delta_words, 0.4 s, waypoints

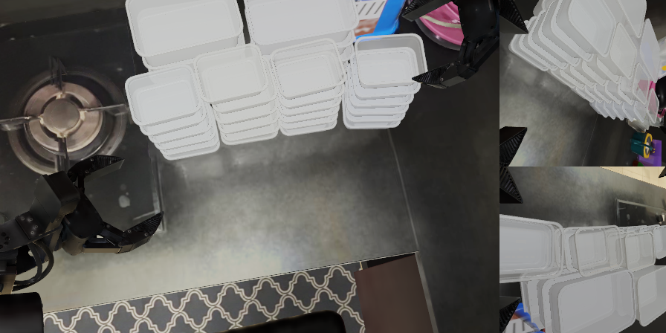R 245 780 386, -64 77 -5, -7 0 100, 103. L -161 829 179, 65 57 50, 61 -1 -79, 103. Camera 1023, 0 97 25, 100 0 0

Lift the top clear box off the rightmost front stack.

R left 1 down 1 away 1 tipaway 0 L right 0 tipaway 0
